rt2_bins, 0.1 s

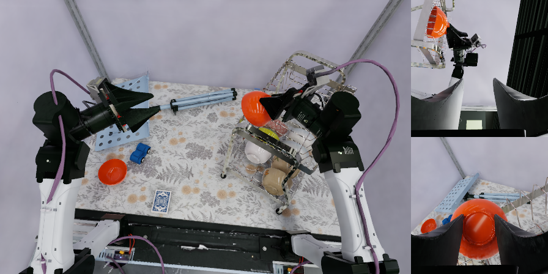R 343 -153 433, 77 64 -4, 60 -74 -30, 47. L 222 156 518, 63 -78 3, 12 14 98, 43. Camera -123 6 954, 52 2 -85, 8 -100 2

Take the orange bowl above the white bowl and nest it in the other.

0 127 128 135 128 128 128 248 128 128 128 128 128 128 125
